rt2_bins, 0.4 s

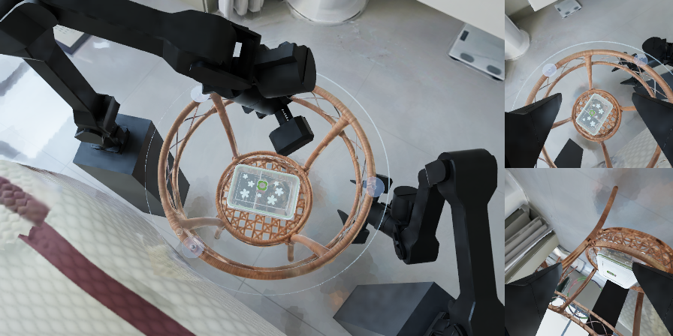R 218 -141 -177, 27 74 -62, -84 -12 -52, 86. L 187 58 170, 45 -33 -83, -60 -80 -1, 86. Camera -114 -41 721, 29 17 -94, 51 -86 0

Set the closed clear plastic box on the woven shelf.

0 131 131 130 131 129 124 1 128 128 128 128 128 128 1
